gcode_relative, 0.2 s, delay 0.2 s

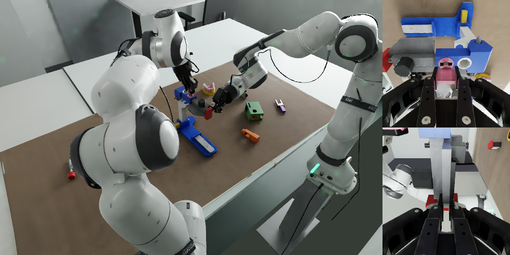R 390 6 223, -25 97 1, 0 1 -100, 10. L 489 40 283, 2 -29 -96, 100 1 1, 30. Camera -175 522 868, 57 -42 -70, -59 -81 0

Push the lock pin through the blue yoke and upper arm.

T1 G91 G1 X-0.8 Y-0.3 Z-0.8 A0.0 B0.2 C0.0 S0.0
T2 G91 G1 X2.4 Y-0.4 Z-1.9 A-0.1 B1.3 C0.1 S0.4
